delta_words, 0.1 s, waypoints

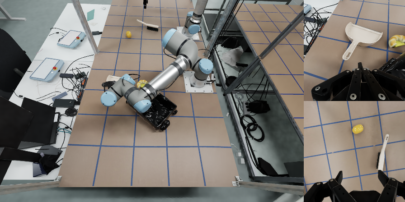R -35 648 1377, -7 100 3, 15 -2 99, 88. L -238 820 491, -14 83 54, 97 -1 26, 0. Camera 999, 3 87 48, 100 -3 0

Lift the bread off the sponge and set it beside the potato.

R right 0 L left 5 down 10 away 10 cw 1 open 40
